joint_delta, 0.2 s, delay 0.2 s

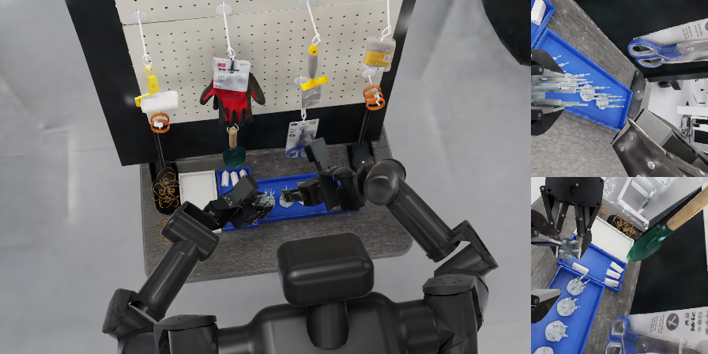R joints -30 -27 33 -102 -83 64 -30, 476 -33 212, 42 52 -74, 46 -83 -32, 50. L joints -24 32 -43 -94 17 31 -31, 487 41 138, 36 -71 -60, -90 -43 -4, 30. Camera -262 144 1761, 45 -6 -89, -14 -99 0

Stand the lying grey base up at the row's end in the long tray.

R492514496508475513472501 L536469545510541496517470
